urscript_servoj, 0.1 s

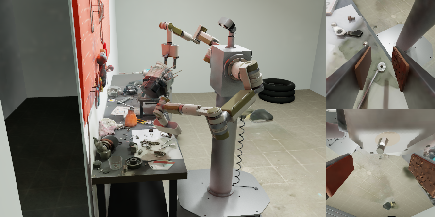R joints 28 12 -111 106 115 -5, 308 -480 360, -2 -2 -100, 66 -75 0, 84. L joints 20 51 -93 -118 65 81, 364 135 65, -37 -59 -72, -85 53 0, 30. Camera 609 1837 867, -10 -93 -34, -99 11 0
servoj([0.4926, 0.2101, -1.9297, 1.8523, 2.0022, -0.0951]) # right
rq_move(0) # right
servoj([0.3530, 0.8881, -1.6254, -2.0603, 1.1390, 1.4124]) # left
rq_move(165) # left

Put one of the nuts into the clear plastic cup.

servoj([0.3366, 0.8823, -1.6379, -2.0674, 1.1444, 1.4004]) # left
rq_move(169) # left
